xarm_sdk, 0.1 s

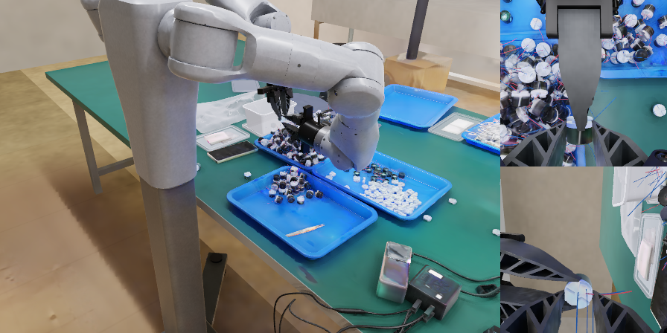R 383 -16 160, 0 100 0, 0 0 -100, 18. L 385 2 167, 0 -26 -96, -100 0 0, 18. Camera -391 -798 651, 55 66 -51, 77 -63 0
right.set_servo_cartesian([383.4, -16.0, 159.9, -90.3, -0.2, 0.1])
right.set_gripper_position(184)
left.set_servo_cartesian([384.6, 2.5, 167.5, 179.8, -15.4, -89.7])
left.set_gripper_position(183)

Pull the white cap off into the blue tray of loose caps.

right.set_servo_cartesian([383.9, -18.9, 160.2, -90.2, -0.2, -0.1])
right.set_gripper_position(0)
left.set_servo_cartesian([384.7, 5.3, 167.8, 179.8, -15.3, -89.6])
left.set_gripper_position(0)
